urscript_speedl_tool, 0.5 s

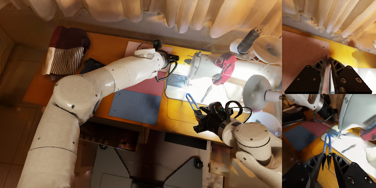R 211 703 231, -32 71 63, 89 0 46, 26. L 123 781 520, 46 69 56, 88 -43 -19, 8. Camera 800, -1 92 40, 100 1 0

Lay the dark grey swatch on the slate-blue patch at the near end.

speedl(in_tool([0.000, 0.000, 0.000, 0.00, 0.00, 0.00]), a=5) # right
rq_move(255) # right
speedl(in_tool([0.001, 0.000, -0.001, 0.00, 0.00, 0.00]), a=5) # left
rq_move(183) # left
